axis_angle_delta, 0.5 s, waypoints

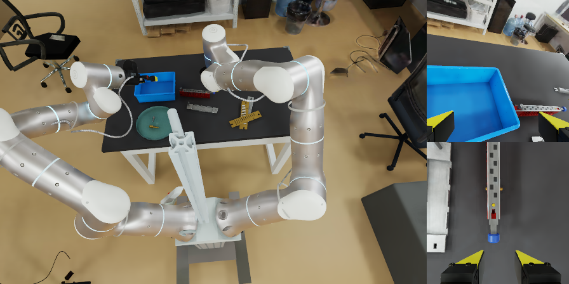R 698 -113 89, 10 -4 -99, 97 -21 11, 31. L 696 251 184, 54 -51 -67, -35 -86 38, 85. Camera -173 -29 1036, 48 -3 -88, -9 -100 -2

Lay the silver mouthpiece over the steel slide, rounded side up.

right position: 6.1 -17.3 -2.5; rotation: 0.36 0.81 -0.46 6.9; gripper: 4.1
